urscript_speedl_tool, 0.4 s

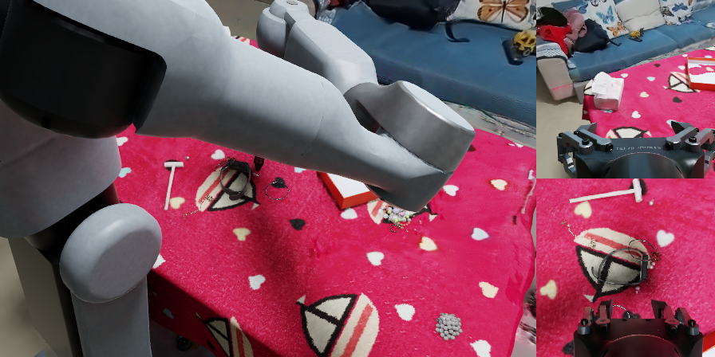R -20 714 723, -16 99 3, 16 0 99, 53. L -354 539 924, 67 58 47, 55 4 -83, 102. Camera 780, 0 73 68, 100 0 0

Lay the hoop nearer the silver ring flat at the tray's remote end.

speedl(in_tool([-0.041, -0.003, -0.009, 0.01, -0.18, -0.15]), a=5) # right
rq_move(225) # right
speedl(in_tool([0.000, 0.000, 0.000, 0.00, 0.00, 0.00]), a=5) # left
rq_move(0) # left
